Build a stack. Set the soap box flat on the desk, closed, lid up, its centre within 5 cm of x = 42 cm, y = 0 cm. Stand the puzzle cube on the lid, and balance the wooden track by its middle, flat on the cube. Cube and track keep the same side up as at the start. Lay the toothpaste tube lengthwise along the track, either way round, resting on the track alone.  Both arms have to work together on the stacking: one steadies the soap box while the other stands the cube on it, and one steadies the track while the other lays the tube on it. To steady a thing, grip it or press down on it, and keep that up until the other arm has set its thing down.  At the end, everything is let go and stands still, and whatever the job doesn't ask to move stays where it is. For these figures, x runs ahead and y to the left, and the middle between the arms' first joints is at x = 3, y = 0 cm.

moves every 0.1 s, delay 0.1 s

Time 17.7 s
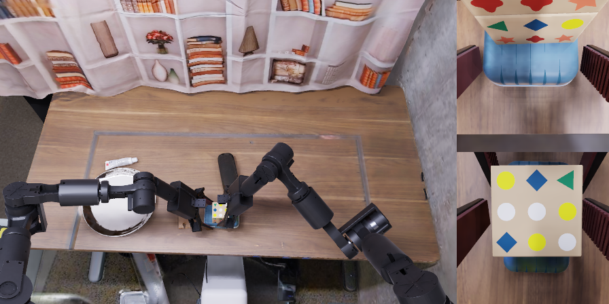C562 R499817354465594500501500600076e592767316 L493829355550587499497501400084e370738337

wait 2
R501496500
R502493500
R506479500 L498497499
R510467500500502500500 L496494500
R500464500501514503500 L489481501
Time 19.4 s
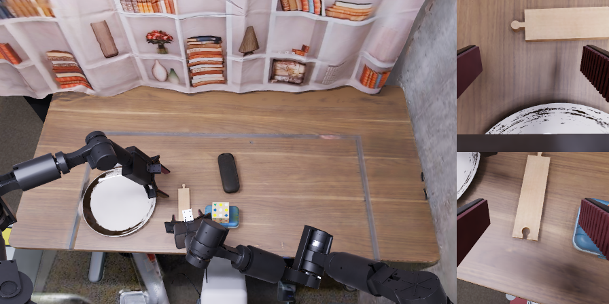C562 R472807350483580557597504523076e561766296 L454818381543590502504500400084e351727332

R495533509506507496500e474439537 L449504543500494504488
R500520507503502497500 L449504542500495504488e503503502
R500506506 L449504542499495504488e508505504
R499502502 L454505538499495503488
Re501502500 L459505534499496502488
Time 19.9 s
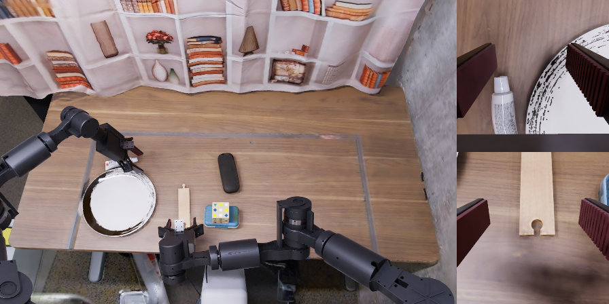C562 R468821350495577564600501507076e550743311 L425820405535593505512501401062e351726333

Re502504498 L474502523499497501488
Re502505498 L487500513499497501494
Re502505498 L496500505
Re502505498
Re502505498
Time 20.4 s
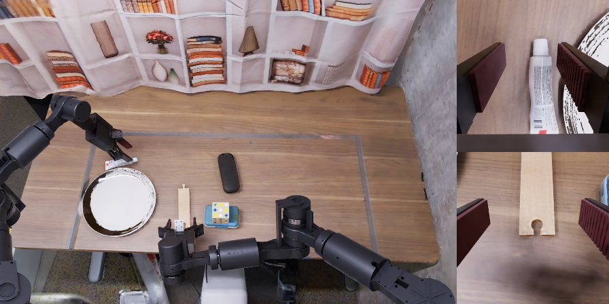C562 R468821350495577564600500507076e549741312 L416821414533594505516500401047e355726335

Re502505498
Re502505498
R501503502500500500495 L504502499500498500500
R502506502500501500495 L507505499501496500500
R502513501500501500489 L505513499
R501519501500500499489 L502520499
R501517500500500499491 L499519499
